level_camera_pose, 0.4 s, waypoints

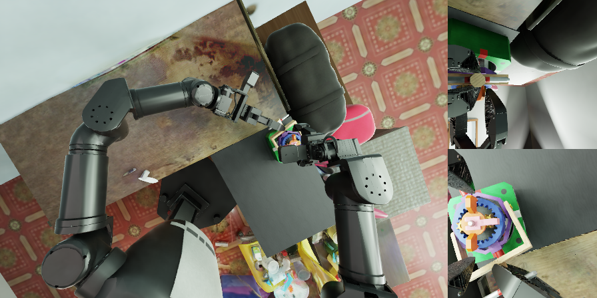R 268 707 -55, -6 100 0, -14 -1 99, 91. L 216 706 6, 90 29 -33, 22 -94 -24, 18. Camera 819, 0 99 -11, 100 0 0
R567677236494600500486499599091 L554676251590529467522406476018

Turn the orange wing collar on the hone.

R568677236521598504485500599087 L554676251590530467522406476000
